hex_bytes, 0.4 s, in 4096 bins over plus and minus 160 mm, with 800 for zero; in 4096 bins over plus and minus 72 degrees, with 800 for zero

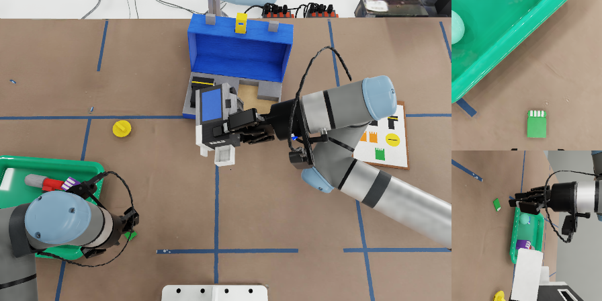R -6 571 245, -92 40 -8, -39 -92 -11, 61. L -254 748 56, 0 100 0, 75 0 67, 42. Camera 821, 0 94 35, 100 0 0

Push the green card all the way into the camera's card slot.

800800800800800800C3580780892B7F87F87FE9BC
